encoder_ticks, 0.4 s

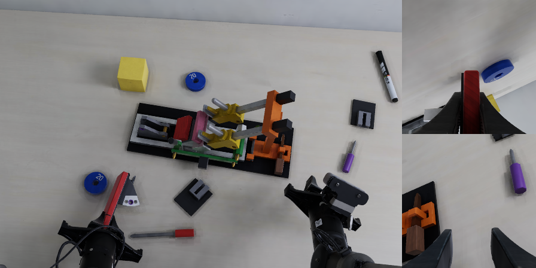R joints 34 93 -13 44 -41 10, 297 -232 63, 81 -4 -59, -27 -91 -32, 34. L joints -81 90 -11 74 50 53, 181 202 50, 74 14 -65, 17 90 40, 14. Camera -1 -14 951, 40 4 -91, 10 -99 0
2429,3112,1896,2550,1576,2162,34,1121,3073,1918,2892,2616,2648,14

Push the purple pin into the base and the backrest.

2371,3217,1876,2536,1469,2098,35,1122,3072,1918,2892,2617,2649,0
